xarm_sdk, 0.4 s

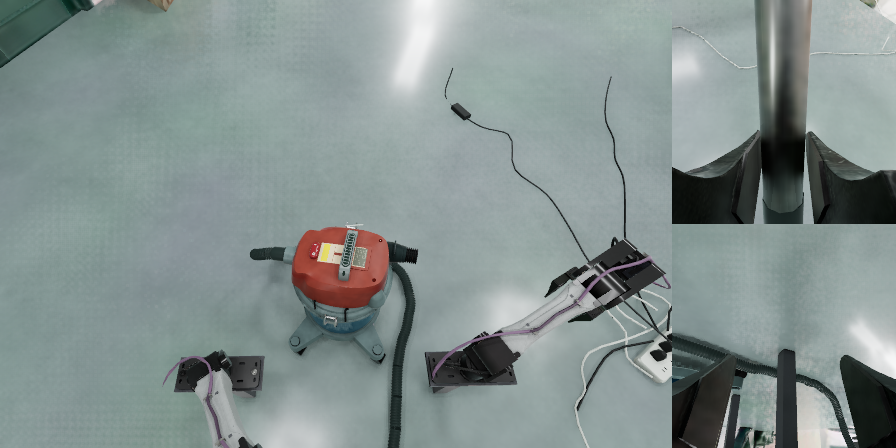R 189 -664 217, -6 12 -99, -88 -47 0, 86. L -599 -108 465, -81 -59 -7, -59 79 16, 35. Camera -155 14 1260, 53 0 -85, -2 -100 -1
right.set_servo_cartesian([189.4, -664.5, 217.0, -179.8, 7.4, -62.0])
right.set_gripper_position(837)
left.set_servo_cartesian([-598.9, -107.5, 465.3, 114.2, -80.1, -77.9])
left.set_gripper_position(338)

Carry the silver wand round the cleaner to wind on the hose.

right.set_servo_cartesian([189.3, -664.3, 216.9, -179.8, 7.4, -62.0])
right.set_gripper_position(848)
left.set_servo_cartesian([-492.0, -56.7, 499.5, 107.6, -75.5, -68.5])
left.set_gripper_position(0)
